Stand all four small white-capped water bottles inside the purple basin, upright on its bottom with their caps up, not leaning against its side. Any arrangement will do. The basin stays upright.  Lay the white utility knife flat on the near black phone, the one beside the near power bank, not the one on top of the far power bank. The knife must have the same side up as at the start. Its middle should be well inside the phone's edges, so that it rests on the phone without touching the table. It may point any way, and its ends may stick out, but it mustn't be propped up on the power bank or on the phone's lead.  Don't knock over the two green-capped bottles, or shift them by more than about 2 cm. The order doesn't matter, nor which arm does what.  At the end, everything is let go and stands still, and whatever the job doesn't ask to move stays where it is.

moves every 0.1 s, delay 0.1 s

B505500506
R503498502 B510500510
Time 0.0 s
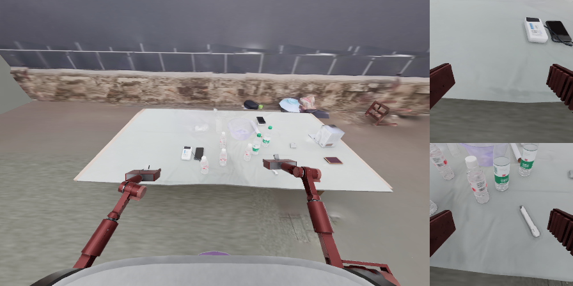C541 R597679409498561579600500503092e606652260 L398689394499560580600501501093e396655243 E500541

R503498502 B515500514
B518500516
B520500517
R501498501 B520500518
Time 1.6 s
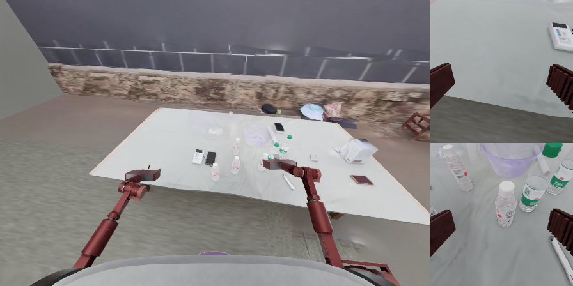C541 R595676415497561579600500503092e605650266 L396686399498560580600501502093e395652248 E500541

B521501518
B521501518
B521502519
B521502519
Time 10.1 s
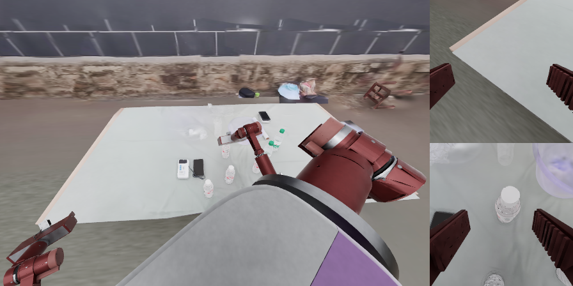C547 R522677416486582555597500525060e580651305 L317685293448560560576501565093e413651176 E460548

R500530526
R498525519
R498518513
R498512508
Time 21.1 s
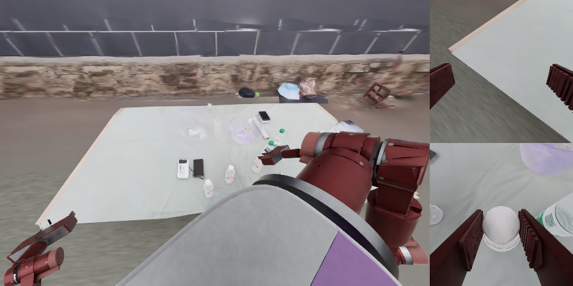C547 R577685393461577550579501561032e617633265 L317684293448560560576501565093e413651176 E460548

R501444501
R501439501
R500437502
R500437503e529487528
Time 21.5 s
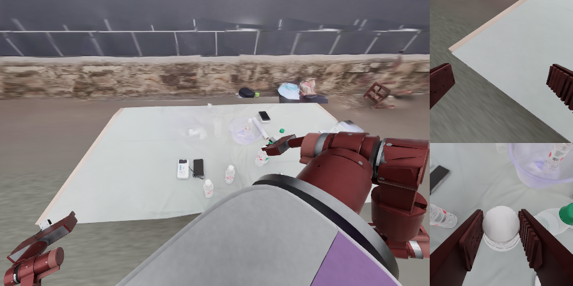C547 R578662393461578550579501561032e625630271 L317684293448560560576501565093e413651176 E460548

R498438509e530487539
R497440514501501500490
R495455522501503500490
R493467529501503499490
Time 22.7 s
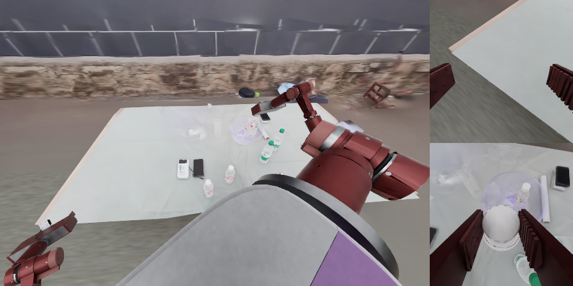C547 R566633441481578560595501530032e631620335 L317685293448560560576501565093e413651176 E460548

R485511560501513500490
R485516558501511500490
R487523549501508500490
R488527541500506500490
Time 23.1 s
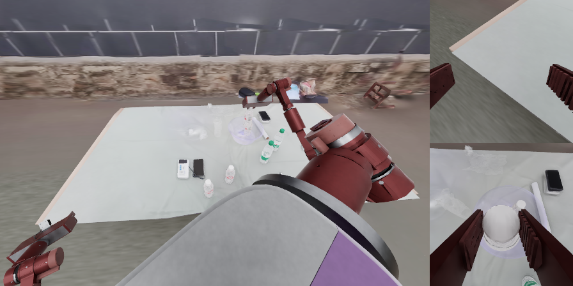C547 R561640465492577563599500513032e615623351 L317685293448560560576501565093e413651176 E460548

R492523526500504500490
R495516514
R499509505
R501503501
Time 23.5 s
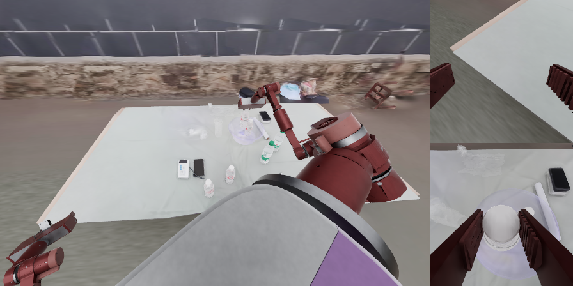C547 R558649475495577563600500508032e605625355 L317685293448560560576501565093e413651176 E460548

hold
hold
R500503507
R500506513
R499515522
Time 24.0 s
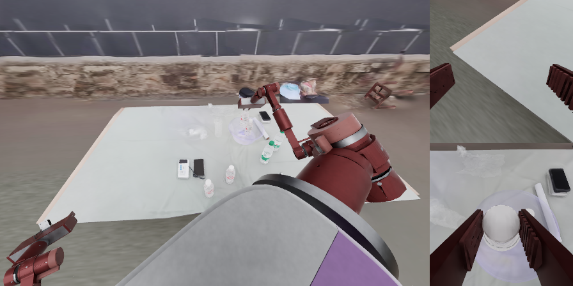C547 R558650477495577563600500508032e604625355 L317685293448560560576501565093e413651176 E460548

R499524529
R498534526
R498540520
R498544512
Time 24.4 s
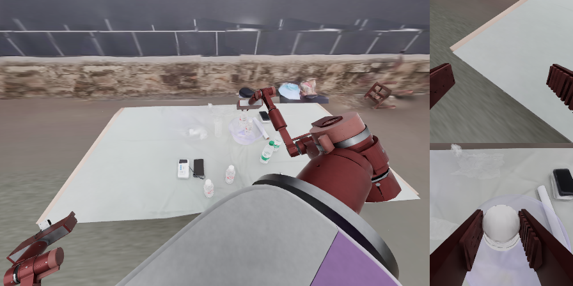C547 R558661488495577564600500507032e598625358 L317685293448560560576501565093e413651176 E460548

R499546507
R499545504
R499542501
R499532499
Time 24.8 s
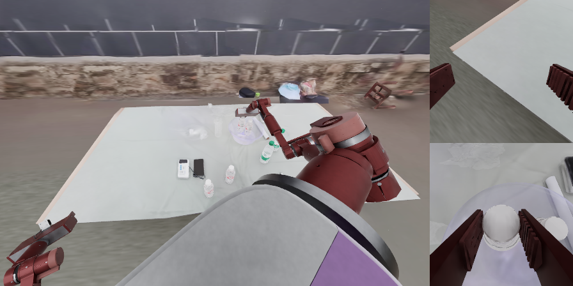C547 R558680491495577564600500507032e594628357 L317685293448560560576501565093e413651176 E460548

R500524499
R500516500
R500510500
R499505500500500500521
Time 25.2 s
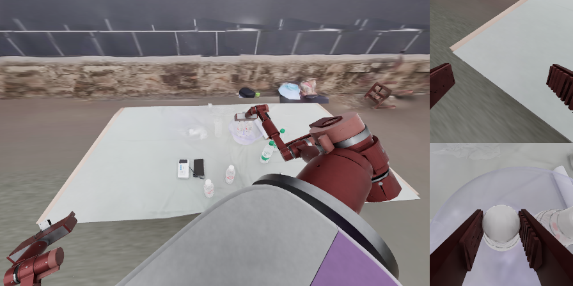C547 R557689490495577564600500508032e592630356 L317685293448560560576501565093e413651176 E460548

R500502499500500500521
R500501499500500500517
hold
hold
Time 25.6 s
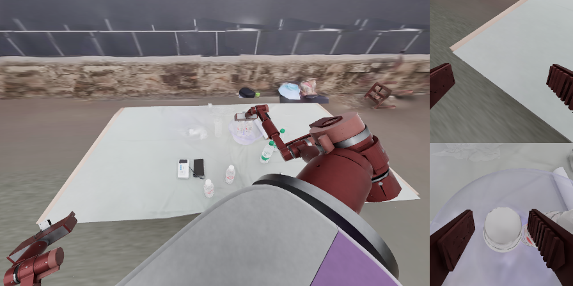C547 R557689491495577564600500508052e592629356 L317685293448560560576501565093e413651176 E460548

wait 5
R500494500
R501486500
R499480493
R497478487500501500500
R491483470499503500500
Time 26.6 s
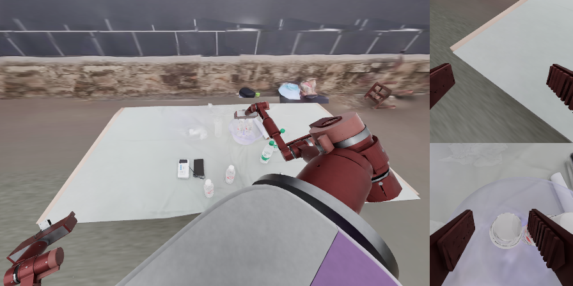C547 R556682489495576564600500508052e593630355 L317685293448560560576501565093e413651176 E460548

R487488455499504500500
R485493445499504499500
R484495441499506499500
R483496440499507500500
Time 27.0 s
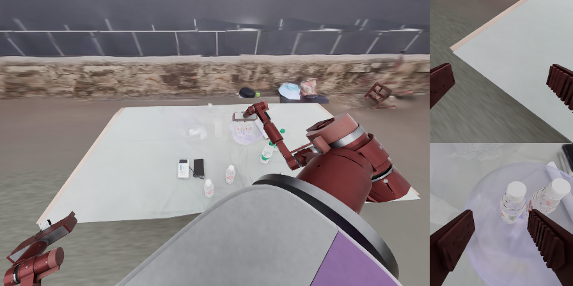C547 R551676470499577564600501500052e597635345 L317685293448560560576501565093e413651176 E460548

R482497439498507500500
R482498439498507500500
R482498440498508500500
R482499439498508499506
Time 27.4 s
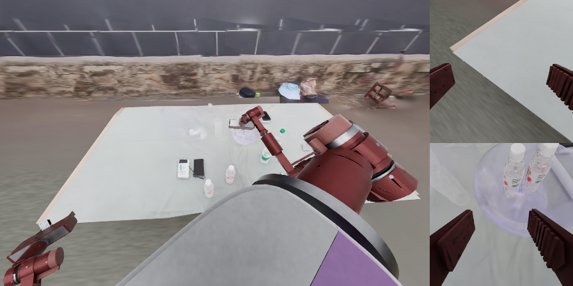C547 R544674445506578562599501488052e597642333 L317685293448560560576501565093e413651176 E460548

R482499439499508500506e490512476
R482500439499509500505e488511475
R482500440498509500500
R481499440498508500500
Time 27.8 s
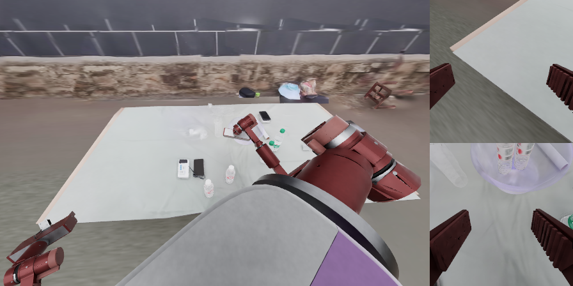C547 R537673420515580559597501475060e592647322 L317685293448560560576501565093e413651176 E460548

R481499440498508500500
R481500439499508501500
R481500439499507501500
R481500439498506500500
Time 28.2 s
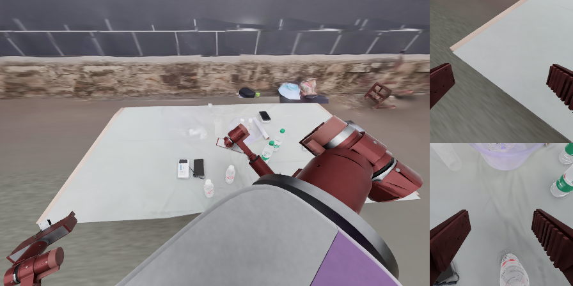C547 R530673395521581555593501463060e584651311 L317685293448560560576501565093e413651176 E460548

R481500439498506500500
R483500445499505500500
R485501451499504500500
R489501465499503500500
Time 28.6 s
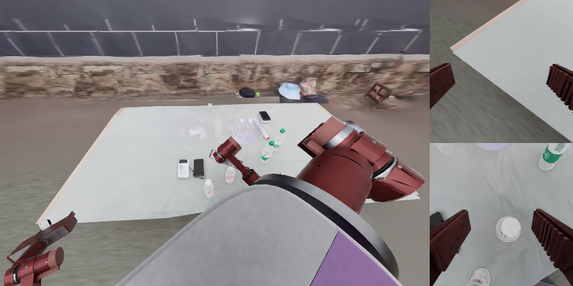C547 R523672371526582552589500455060e577653300 L317685293448560560576501565093e413651176 E460548

R493500477e491500480
R497500489e495500486
R499501496
hold
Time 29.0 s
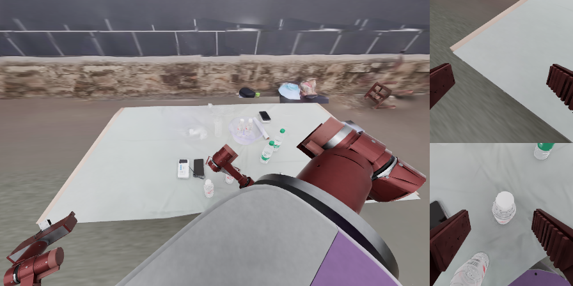C547 R520673362526582550589500454060e574653293 L317685293448560560576501565093e413651176 E460548

hold
R504506504
R508512507
R513524513
R515533519
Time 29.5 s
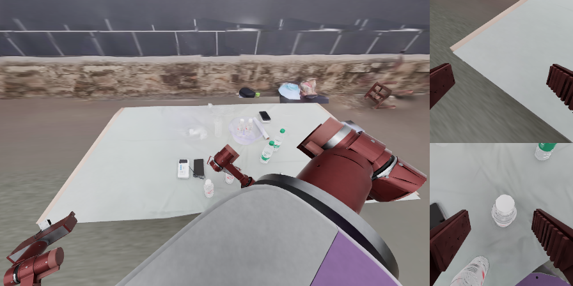C547 R522676364526582551589501454060e577653293 L317685293448560560576501565093e413651176 E460548

R513529517500500500496
R509523513
R506515508
R504510505
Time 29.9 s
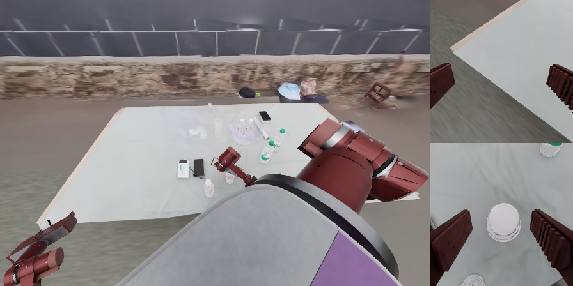C547 R526687371526582551589501454057e583652293 L317685293448560560576501565093e413651176 E460548

R502505502500501500460
R501501501500500500460
R500500500500500500464
R500501500500500500469
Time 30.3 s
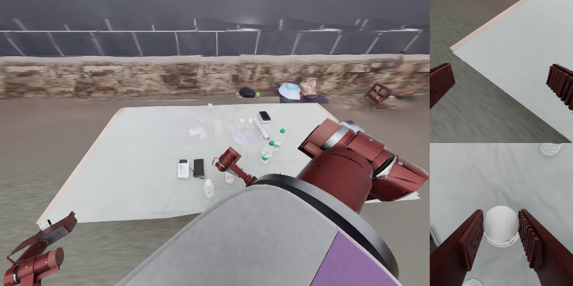C547 R527689372526582551589501453032e584652293 L317685293448560560576501565093e413651176 E460548

R500501500500500500469
R500500500500500500469
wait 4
R500493500
R500485499
R502470502
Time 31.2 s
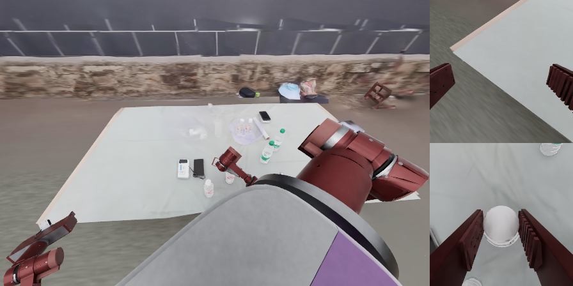C547 R527688371526582550589500454032e584652294 L317685293448560560576501565093e413651176 E460548

R503457506
R508453519501499500490
R514454530501498500490
R520460541500497501490
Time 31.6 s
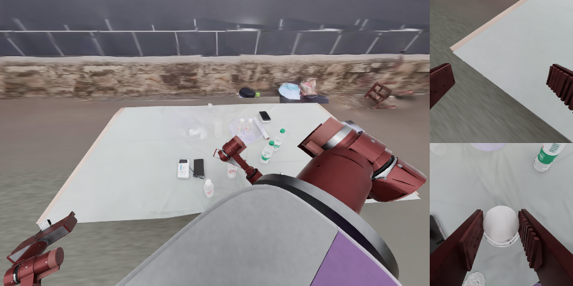C547 R530671376526582550589499455032e580652301 L317685293448560560576501565093e413651176 E460548

R523466547500496501490
R526473551501494500490
R527478553501493500490
R528483554500493500490e515491528
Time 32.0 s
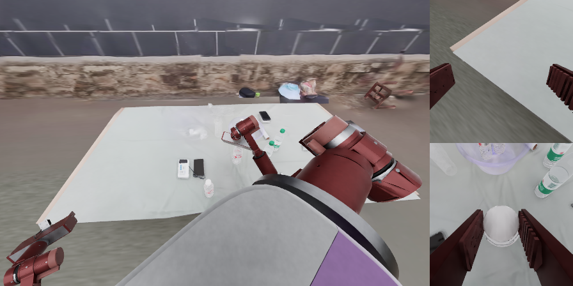C547 R539658396521583552593500463032e583650316 L317685293448560560576501565093e413651176 E460548

R529485555500493500490e515490526
R529488556500493500490
R529489556501492500490
R529491556501492500490
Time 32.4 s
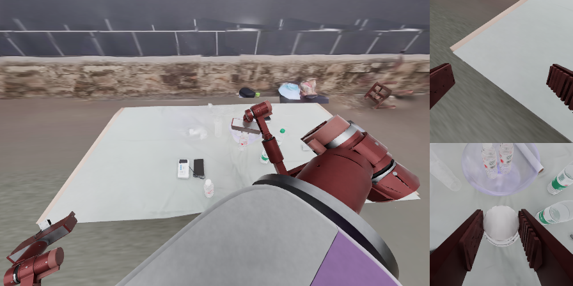C547 R550652419515583554596500474032e589645327 L317685293448560560576501565093e413651176 E460548

R530492556500492500490
R529494556500492500490
R529495556501493500490
R529495556501493500490
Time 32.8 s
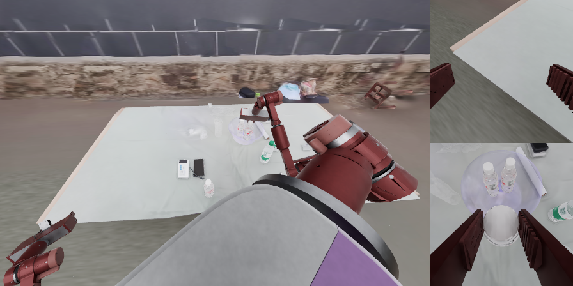C547 R562650443508583556599499486032e596639338 L317685293448560560576501565093e413651176 E460548

R529496556500494500490
R527498551500496501490
R523497546500496501490
R516497533
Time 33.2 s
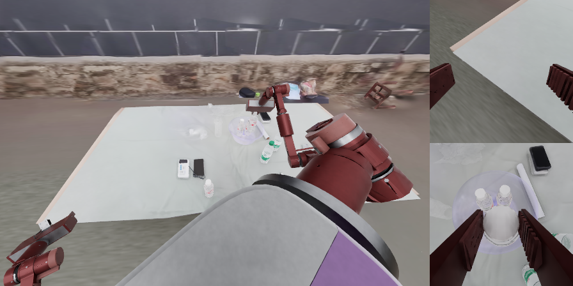C547 R573650465503583556600500495032e599632348 L317685293448560560576501565093e413651176 E460548

R511497521501499500490
R505500509
R501500503
hold
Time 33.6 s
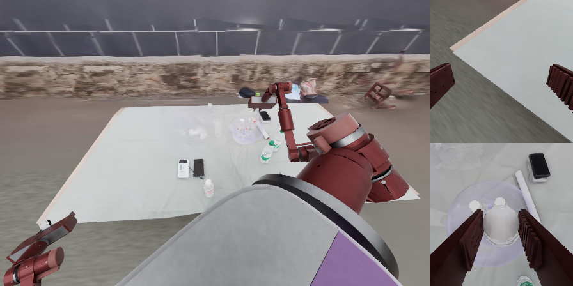C547 R577649472502582557600500497032e599629352 L317685293448560560576501565093e413651176 E460548

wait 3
R500508500
R500516500
R501530500
R500543499
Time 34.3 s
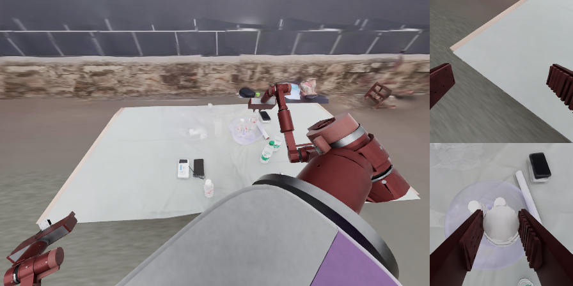C547 R577653473502582557600500497032e599630351 L317685293448560560576501565093e413651176 E460548

R500549499
R500551499
R501551498
R500548499
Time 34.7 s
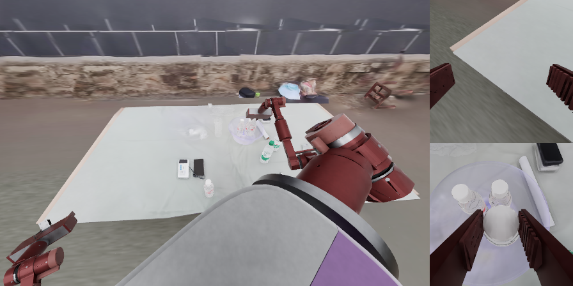C547 R577674473502582557600500497032e599635345 L317685293448560560576501565093e413651176 E460548

R500537499
R499526499
R500517500
R500512499
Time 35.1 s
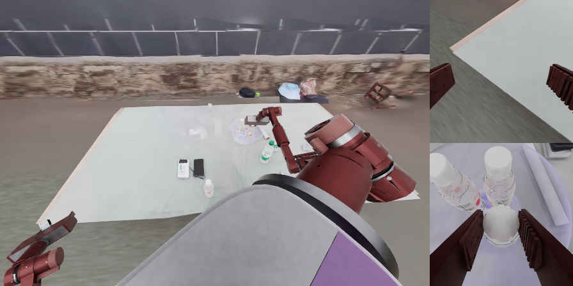C547 R577687473502582557600500497032e598637341 L317685293448560560576501565093e413651176 E460548

R500506499500499500521
R500502499499499500521
R500501500499500500517
hold
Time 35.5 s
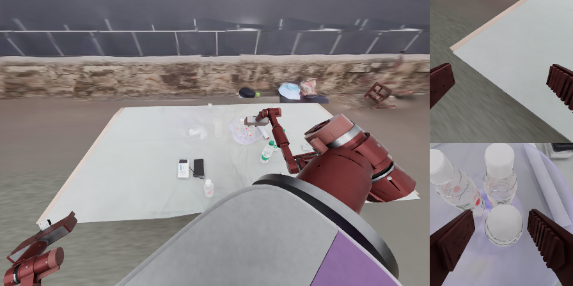C547 R576689473501582557600500498052e597637341 L317685293448560560576501565093e413651176 E460548

hold
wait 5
R500492500
R501484499
R496481492501498500500
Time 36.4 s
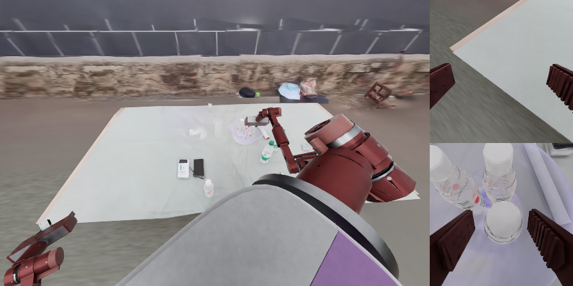C547 R577687472501583556600500498052e598637341 L317685293448560560576501565093e413651176 E460548

R491481485501497500500
R481487468501492500500
R473491454501487500500
R469496445501483500500
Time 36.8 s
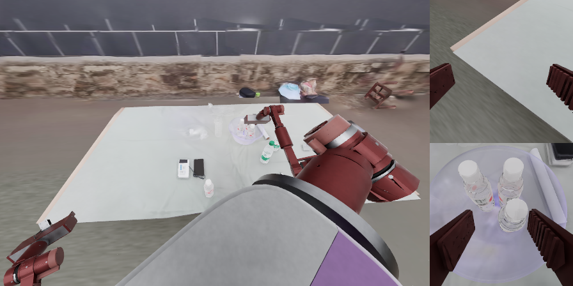C547 R571678464496581559600501506052e602638335 L317685293448560560576501565093e413651176 E460548

R468497443501480500500
R467498441501478500500
R467498442502477500500
R467499442502475501500
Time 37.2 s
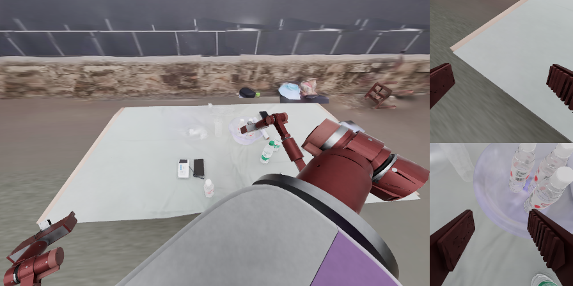C547 R556676440478580556593500536052e614639319 L317685293448560560576501565093e413651176 E460548

R467500441502473502500
R467501441502473502506
R467500441501473501506
R467500442501473502505
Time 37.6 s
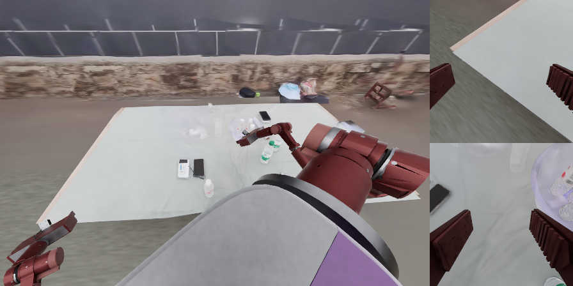C547 R542676416455577546572500570056e625635307 L317684293448560560576501565093e413651176 E460548

R467500442501472502500
R467500442501473502500
R467499442501474503500
R467500441500475503500
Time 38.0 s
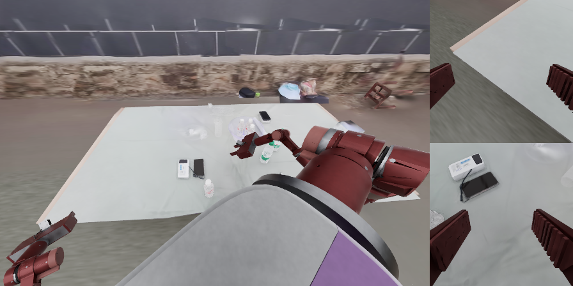C547 R528675392438574526537499593060e632630303 L317684293448560560576501565093e413651176 E460548

R466500442500476502500
R466500442500478502500
R466499443500480502500
R469500447499483502500
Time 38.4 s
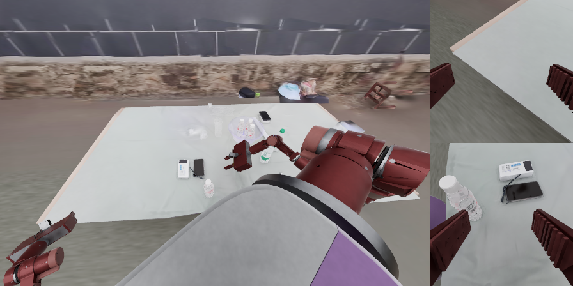C547 R514676367431572503504500600060e633630303 L317684293448560560576501565093e413651176 E460548

R471499452499486502500
R479499465500491501500
R487500477500494500500
R494501490
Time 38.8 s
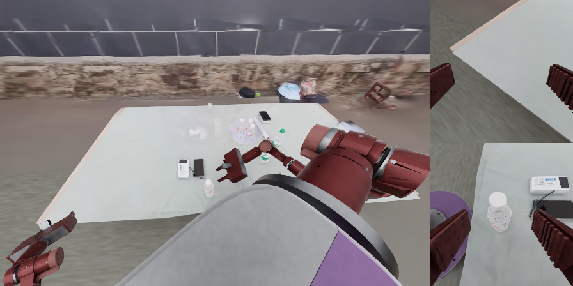C547 R504675349430571490486501599060e629633303 L317684293448560560576501565093e413651176 E460548

R498500499
hold
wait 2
R495506499
R491513498
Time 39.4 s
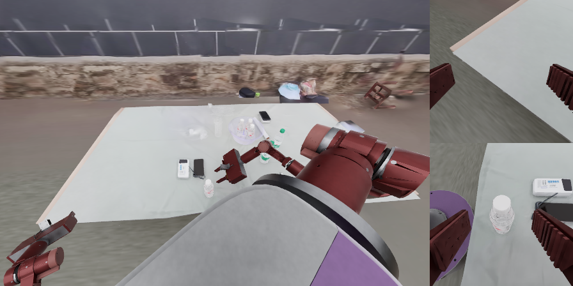C547 R502675347431571488484500599060e628634303 L317684293448560560576501565093e413651176 E460548

R481522497
R473528496
R476523496500500501496
R481518497
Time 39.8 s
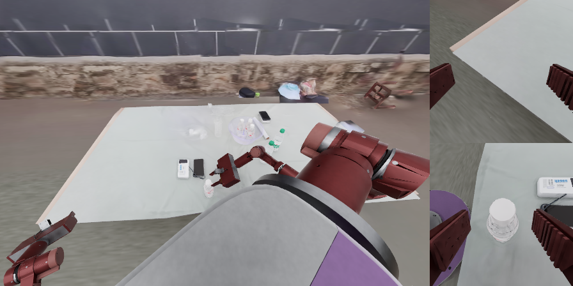C547 R494684346430571488484500599059e621639302 L317685293448560560576501565093e413651176 E460548

R488512498
R492507498
R496504499500500500460
R499501500500500500460
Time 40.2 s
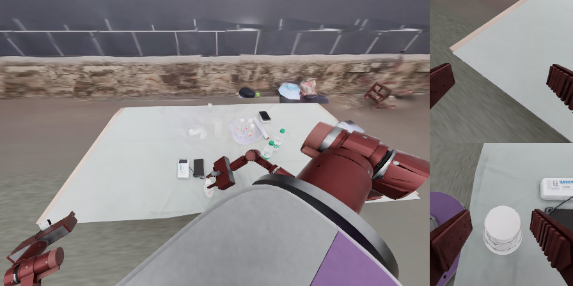C547 R490689345430570488484500599046e617641301 L317685293448560560576501565093e413651176 E460548

R500500500500500500465
R500500500500500500469
R500500500500500500468
R500501500500500500468
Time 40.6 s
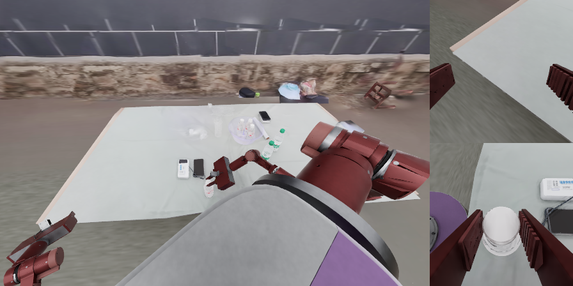C547 R489689345430570489484500599032e617641301 L317685293448560560576501565093e413651176 E460548

R500501500
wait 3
R501492499
R501485499
R501470503
R503458507500502500490
R510455521500505500490
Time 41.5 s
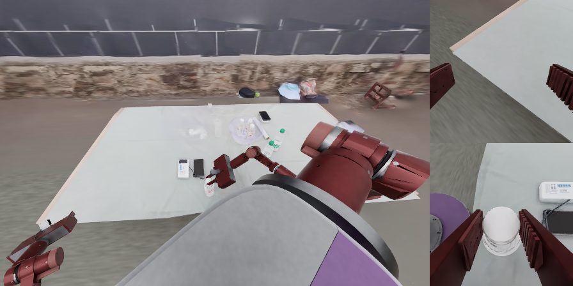C547 R490681345431571488484501599032e618641304 L317685293448560560576501565093e413651176 E460548

R517457533500507500490
R523463544501511500490
R526470548501514500490
R529476552500517500490
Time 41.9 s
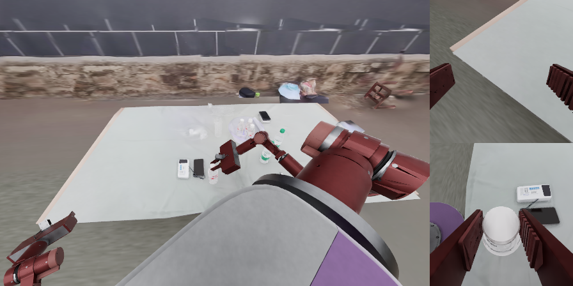C547 R497664361429571498498500600032e620638310 L317685293448560560576501565093e413651176 E460548

R529480553500519500490
R530484555500521500490
R530486555500522500490e506495505
R531488556501523500490e503497505
